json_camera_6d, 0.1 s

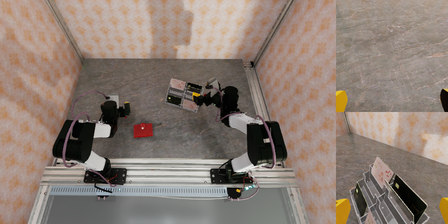R 173 -117 947, -61 -56 57, 78 -55 30, 92. L -284 -44 1026, -8 -53 84, 100 -5 6, 93. Camera 938, 0 -49 -87
{"right": {"position": [0.173, -0.117, 0.947], "rotation": [-0.142, -0.626, -0.767, 0.782, -0.546, 0.301], "gripper": 0.092}, "left": {"position": [-0.284, -0.044, 1.026], "rotation": [-0.011, -0.843, -0.537, 0.997, -0.054, 0.063], "gripper": 0.093}}

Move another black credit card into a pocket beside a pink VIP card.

{"right": {"position": [0.177, -0.124, 0.954], "rotation": [-0.081, -0.688, -0.721, 0.927, -0.318, 0.200], "gripper": 0.093}, "left": {"position": [-0.285, -0.044, 1.026], "rotation": [-0.011, -0.843, -0.538, 0.997, -0.054, 0.064], "gripper": 0.093}}
